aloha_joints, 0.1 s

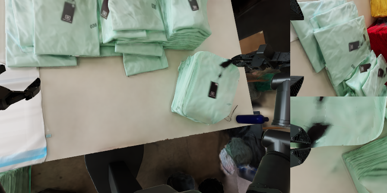R joints -76 -59 56 -48 5 2 77, 593 -555 222, 37 14 -92, 89 -32 32, 9. L joints 5 37 30 -116 14 56 -49, 479 445 149, 76 -32 -56, -37 -93 2, 105. Camera 299 201 758, 14 -34 -93, -5 -94 34
[0.091, 0.639, 0.532, -2.021, 0.248, 0.982, -0.858, 1.00, -1.320, -1.030, 0.977, -0.846, 0.080, 0.032, 1.340, 0.09]

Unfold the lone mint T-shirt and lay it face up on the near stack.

[0.091, 0.639, 0.532, -2.021, 0.248, 0.982, -0.858, 1.00, -1.328, -1.008, 0.984, -0.823, 0.091, 0.014, 1.335, 0.00]
